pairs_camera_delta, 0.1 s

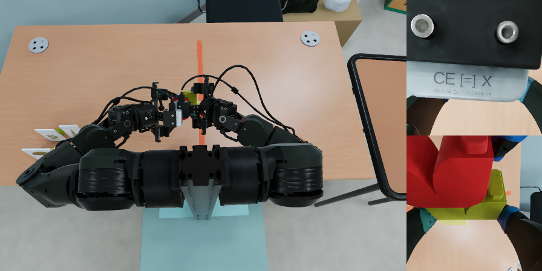R -29 -106 824, -44 -29 85, 4 -95 -30, 64. L -81 -79 787, 62 -23 75, -1 96 29, 64. Camera 912, 0 -37 -93

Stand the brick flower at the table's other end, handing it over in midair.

R: position x=-2 y=+1 z=-2 rotation rx=-0.1 ry=-0.8 rz=-0.2 grip=-40 | L: position x=+1 y=+0 z=+0 grip=+27
